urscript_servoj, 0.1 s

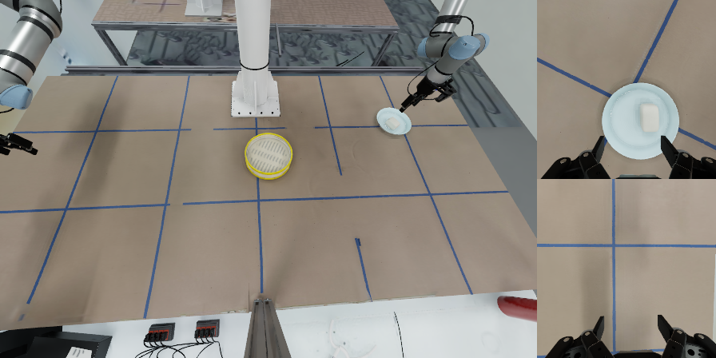R joints 90 -96 95 -90 132 0, 436 -849 185, -4 -4 -100, -1 -100 4, 87. L joints -41 -47 -102 -160 -117 -85, 178 771 102, 0 1 -100, 43 -90 -1, 88. Camera 856 -10 810, -41 6 -91, 6 100 4
servoj([1.5627, -1.6830, 1.6545, -1.5718, 2.2971, 0.0072]) # right
rq_move(0) # right
servoj([-0.7165, -0.8188, -1.7804, -2.7875, -2.0500, -1.4849]) # left
rq_move(0) # left

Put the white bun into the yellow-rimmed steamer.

servoj([-0.6676, -0.8275, -1.7494, -2.8389, -2.0209, -1.5532]) # left
